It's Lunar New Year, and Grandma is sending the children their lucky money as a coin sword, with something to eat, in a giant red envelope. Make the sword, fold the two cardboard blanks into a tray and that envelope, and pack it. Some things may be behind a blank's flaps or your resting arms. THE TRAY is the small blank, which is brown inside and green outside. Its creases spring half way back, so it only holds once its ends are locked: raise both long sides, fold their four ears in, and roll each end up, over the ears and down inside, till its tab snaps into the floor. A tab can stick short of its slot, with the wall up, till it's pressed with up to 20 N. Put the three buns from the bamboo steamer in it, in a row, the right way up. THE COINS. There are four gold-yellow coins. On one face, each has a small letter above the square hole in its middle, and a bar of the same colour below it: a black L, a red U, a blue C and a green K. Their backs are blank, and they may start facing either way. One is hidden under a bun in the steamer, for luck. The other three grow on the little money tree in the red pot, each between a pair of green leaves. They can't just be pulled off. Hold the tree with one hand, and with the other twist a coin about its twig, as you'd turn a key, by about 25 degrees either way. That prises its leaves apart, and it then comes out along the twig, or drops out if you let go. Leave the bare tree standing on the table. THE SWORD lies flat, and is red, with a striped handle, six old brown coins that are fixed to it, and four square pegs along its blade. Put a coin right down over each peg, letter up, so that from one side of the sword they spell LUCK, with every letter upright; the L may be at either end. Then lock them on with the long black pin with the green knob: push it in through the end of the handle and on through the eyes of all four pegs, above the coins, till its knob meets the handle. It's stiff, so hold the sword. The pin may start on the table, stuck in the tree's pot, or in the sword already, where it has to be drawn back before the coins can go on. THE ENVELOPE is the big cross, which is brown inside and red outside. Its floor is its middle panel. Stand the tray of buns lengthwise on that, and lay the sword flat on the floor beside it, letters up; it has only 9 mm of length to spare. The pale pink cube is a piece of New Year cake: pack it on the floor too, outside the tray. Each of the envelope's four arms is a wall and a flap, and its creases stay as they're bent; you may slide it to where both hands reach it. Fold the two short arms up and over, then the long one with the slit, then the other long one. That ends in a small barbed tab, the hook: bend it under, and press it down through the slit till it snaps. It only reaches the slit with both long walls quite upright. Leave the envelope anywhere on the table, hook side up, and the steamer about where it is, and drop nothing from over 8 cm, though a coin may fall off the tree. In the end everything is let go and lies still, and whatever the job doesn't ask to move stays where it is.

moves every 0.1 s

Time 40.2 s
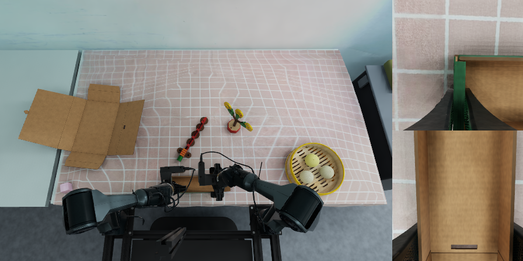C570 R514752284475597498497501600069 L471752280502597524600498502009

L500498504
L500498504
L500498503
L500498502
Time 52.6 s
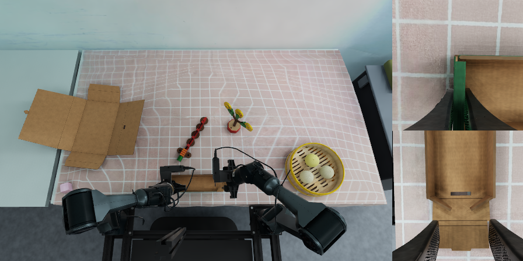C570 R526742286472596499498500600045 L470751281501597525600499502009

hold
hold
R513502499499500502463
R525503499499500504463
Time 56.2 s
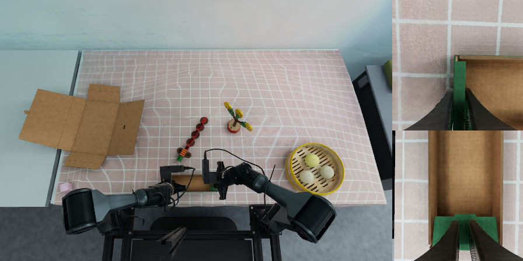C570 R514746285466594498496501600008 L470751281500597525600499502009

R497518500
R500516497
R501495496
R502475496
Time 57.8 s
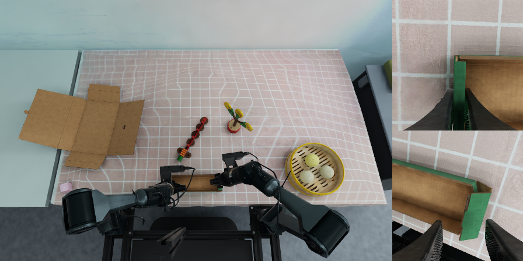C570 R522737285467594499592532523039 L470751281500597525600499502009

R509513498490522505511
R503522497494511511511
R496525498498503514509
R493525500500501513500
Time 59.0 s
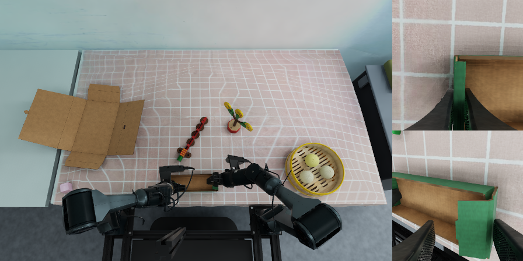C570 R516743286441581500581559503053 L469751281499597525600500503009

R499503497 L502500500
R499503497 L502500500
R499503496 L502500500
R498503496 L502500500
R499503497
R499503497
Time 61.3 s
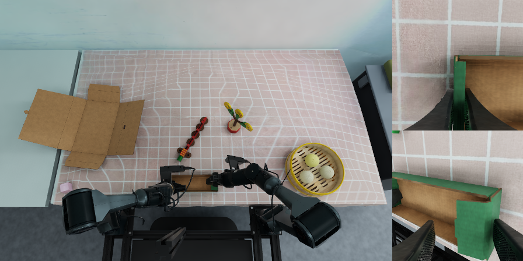C570 R516743285441581499581559502053 L470751281501597525600499502009

R506502498499500504500
R509504498499500504488
R510506498499500502488
R507505498499500497481
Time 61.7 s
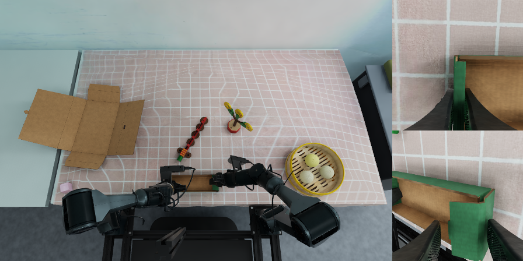C570 R518744285438578499578562502042 L470751281501597525600499501009

R504504497499500494486
R503504498500500488488
R501503500501500483494
R500502502502501480500
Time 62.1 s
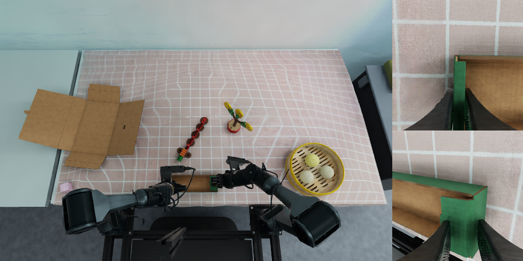C570 R518746284450586497586551502024 L470751281501597525600499501009

R500502503502501479500
R500503503502501479500
R501505503502501479500
R501508502502502480500
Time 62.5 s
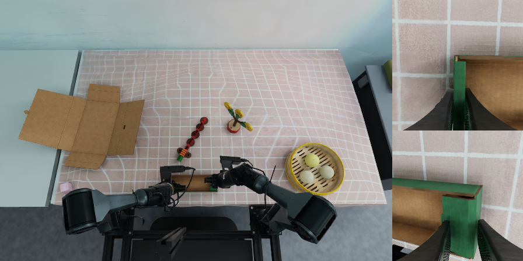C570 R518747284471596498596529503024 L470751281501597525600499501009

R502510502502502481500
R502508502501502487500
R502508502501501489500
R502508502501500490500
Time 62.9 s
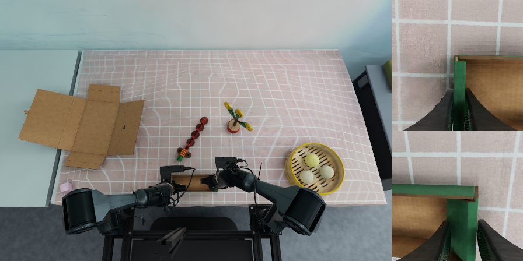C570 R518749284485599498599515502024 L470751281501597525600499502009

R502509503502500490500
R504506503502501492495
R506504503501501494495
R506502503501500495490
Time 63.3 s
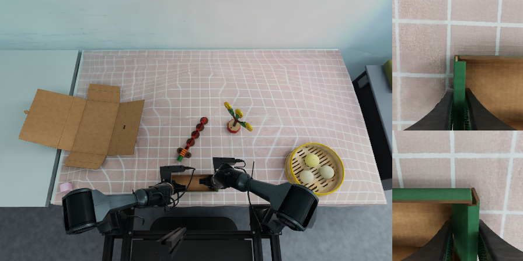C570 R519751284493600499600507502020 L470751281501597525600499502009

R506501502501500496492
R504501502501500497484
R503501502501500498486
R501500502501500499492
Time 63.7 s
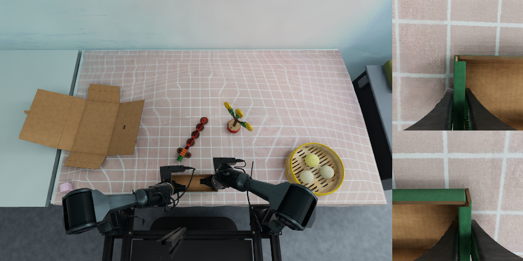C570 R520752284496600499600504502008 L470751281501597525600499502009

R501500502501500499492
R501500502501500499492
R501500502
R501500502
R501500503
R500500503
R501500502
R500500502
R500500502
R500500502
R500500502
R500500502
R500500502
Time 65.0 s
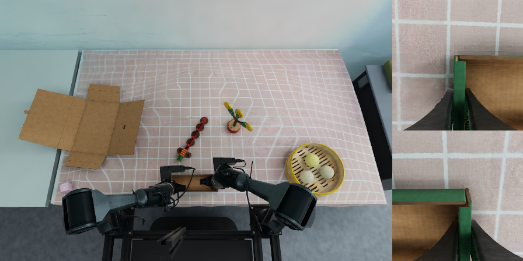C570 R520752284497600499600503502008 L470751281501597525600499502009

R500500502
hold
hold
R500500501500500500522 L500500500499500500521
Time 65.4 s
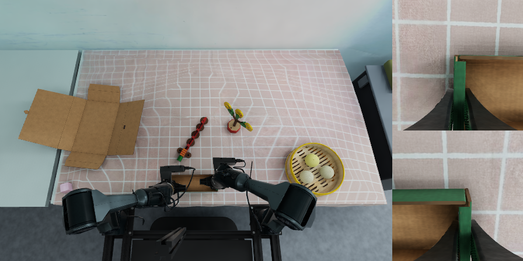C570 R520752284497600499600503502008 L470751281501597525600499502009

R500500501500500501522 L500500500499500500521
R500500501500500501515 L500500500500499500514
hold
hold
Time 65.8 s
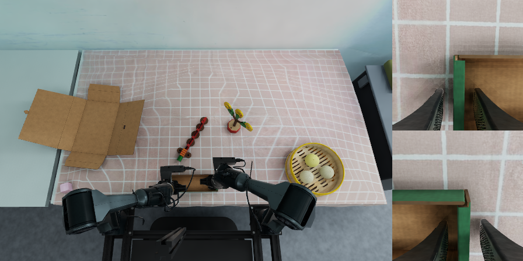C570 R520752284497600500600503503029 L470751281501597525600499501028

hold
hold
hold
hold
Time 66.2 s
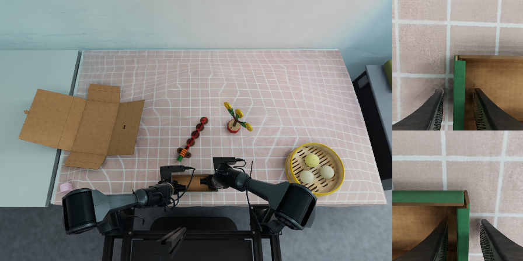C570 R521752285497600500600503503029 L470751281501597525600499502028

R500494499 L500494500
R500488499 L500488500
R502473500 L498473500
R504459501 L494460500
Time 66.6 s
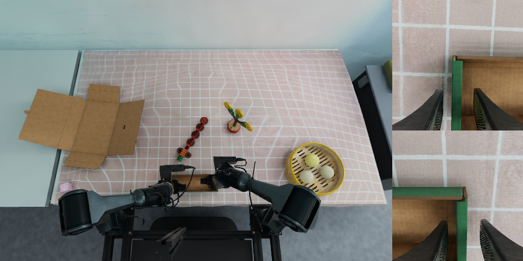C570 R521747285497600500600503502029 L471746282502597526600498502028

R530460504501508499500 L468464498
R555467506502515497500 L442473497498498501500
R573478507503526495500 L424486496498497502500
R582487506503532493500 L417494494497496503500
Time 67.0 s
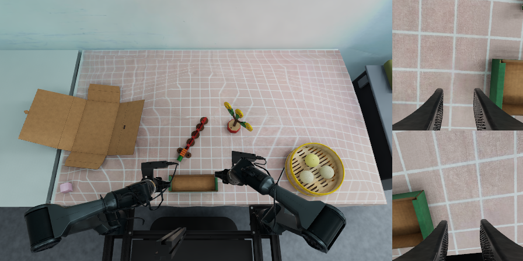C570 R534737287497600502599503487029 L457737282502597526600496505028

R584490507504539492540 L424498493497496503500
R584491507504543492540 L432498493498497502500
R583490507505546492529 L445499493498498502500
R582491505505547492510 L454499493
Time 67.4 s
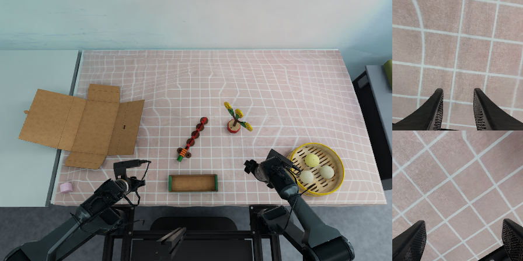C570 R565733290508599506577497437071 L431736282498597524599499513028

R581490505505547491500 L463500494498500501500
R581490505505547491500 L468500495
R582488507505546491500 L471500495499500500533
R582487510506545492500 L473500495499501500533
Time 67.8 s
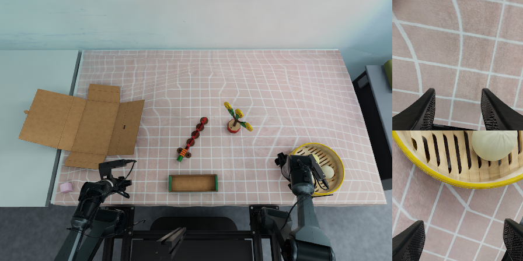C570 R589730290519598504538496408073 L420735281497597523599499516042

R583488511506541492500 L474499496499501500518
R583488512506538493500 L473499496499501500500
R583487512505530493500 L470499497499500499500
R583488511504524494500 L467499498499500499500
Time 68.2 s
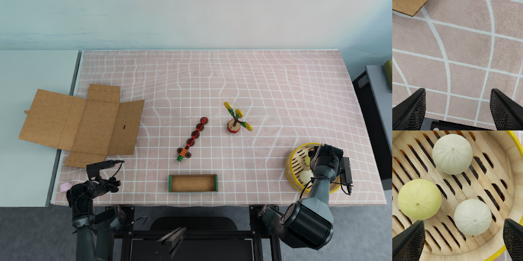C570 R615727293525597497493499400073 L410735279495597522598500519060

R568497509502513496500 L458497499499500499500
R553506507501505498500 L448496500500499500500
R530507504 L435495501500499501500
R515503504 L425495502501498502500
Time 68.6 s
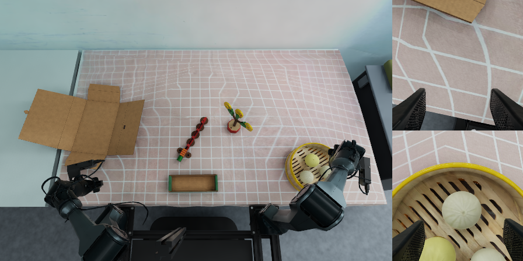C570 R634728294527596495481500402073 L391735278497598518597499523060

R506500504 L419495501501498503500
R503498504 L418495500501498503500
R503498503 L433503500
R503498503 L449511501
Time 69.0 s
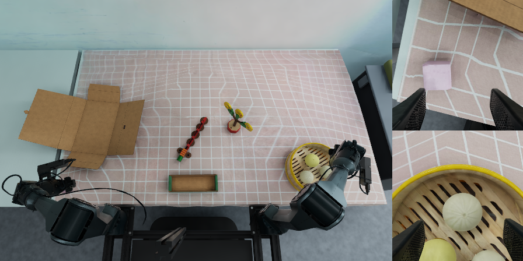C570 R635729294527596495482500402073 L366735278496598517597500526060

R503498503 L472510502
R503498503 L486505502
R503498503 L494500502
R502499503 L496499502
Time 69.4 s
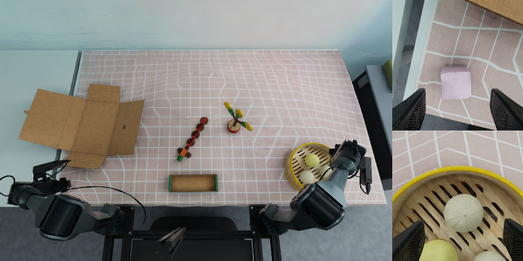C570 R635728295528596496482501402073 L362738278496598518597500526060

R501500502 L496498503
L496499503
L496499503
L497499502
L497498502
L497498502
L497499502
L497498503
L497498503
L497498503
L497498503
L497498503
L497499502
L498500501
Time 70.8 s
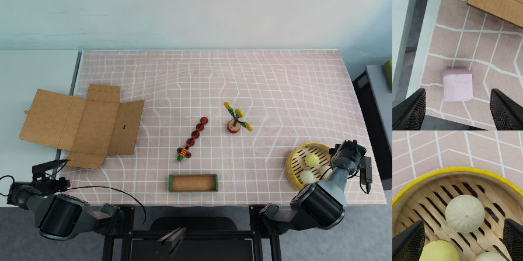C570 R635728295528596496482501402073 L361737278495598518597500526060

hold
hold
hold
R501504499 L500509499
R501510498 L501517499501498500500
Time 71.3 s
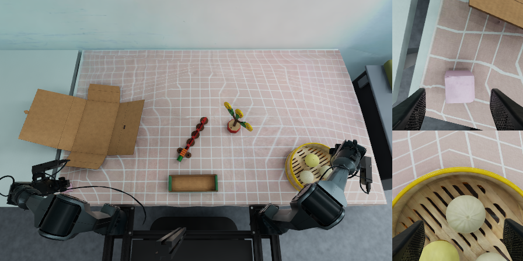C570 R636728295528596497482502402073 L361738279494598519597501525060

R501517497 L502523498500496499500
R500525494 L504526498500496499500
R500525493 L503524498
R500522494 L503522499
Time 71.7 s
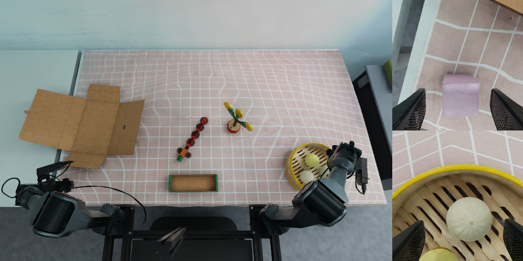C570 R636735296528596498482503402073 L361746278494598519596500529060

R500519494 L503520500
R500519494 L503519500
R499520494 L504513499
R499520494 L504507499
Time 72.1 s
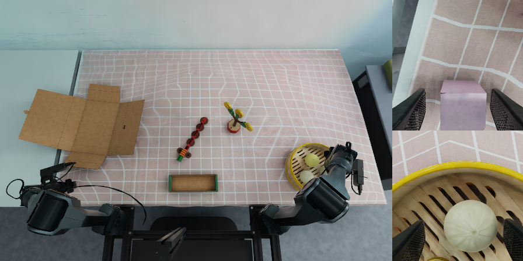C570 R636739296528596498482503402073 L361751278493598519595501530060

R499515494 L504504499
R499509494 L504503500
R499505494 L505503499500500499466
R498504494 L505502499500500499466
